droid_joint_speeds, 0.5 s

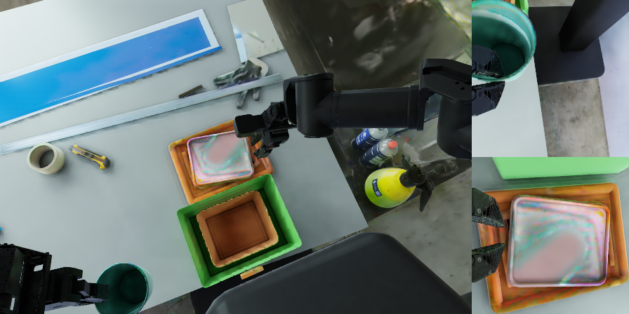R joints -65 -38 99 -88 -32 38 30, 421 -123 87, 3 30 -95, 100 -9 0, 24. L joints -74 92 -92 -120 -21 -69 -66, 164 332 292, -27 -10 -96, 12 98 -14, 5. Camera 167 31 986, 26 -9 -96, -33 -94 0

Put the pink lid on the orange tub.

[-0.01, 0.04, 0.02, 0.08, -0.10, 0.01, -0.07, 0.74, 0.00, 0.00, 0.00, 0.00, 0.00, 0.00, 0.00, 1.00]
